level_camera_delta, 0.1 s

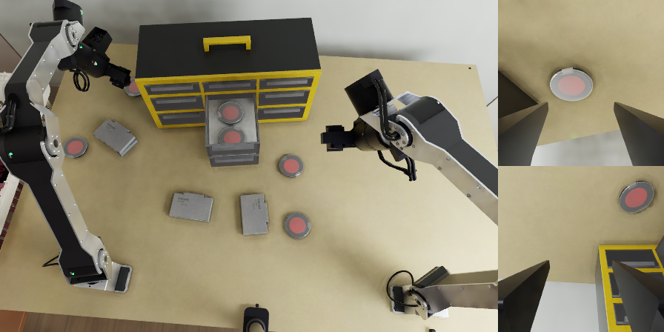R 217 619 329, -3 91 41, -100 0 -6, 67. L -349 717 564, 16 93 34, -90 -1 44, 67. Camera 794, 0 92 40, 100 0 0

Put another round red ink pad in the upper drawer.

R500500500500500500499 L506505505500515500517
